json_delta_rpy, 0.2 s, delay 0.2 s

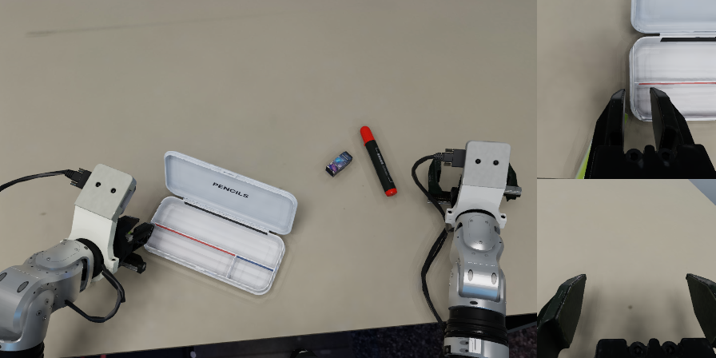R 407 -336 51, 92 -26 -30, -22 -96 18, 83. L 325 150 50, 62 -30 -73, -42 -91 2, 20. Camera 89 -20 665, 44 -2 -90, -4 -100 0

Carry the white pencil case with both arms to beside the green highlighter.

{"right": {"position": {"x": -13.7, "y": 25.0, "z": 8.4}, "rotation": {"roll": 1.3, "pitch": 2.2, "yaw": 2.9}, "grip": 0.51}, "left": {"position": {"x": 0.9, "y": 1.0, "z": -6.7}, "rotation": {"roll": 0.3, "pitch": -0.2, "yaw": 0.1}, "grip": 0.24}}
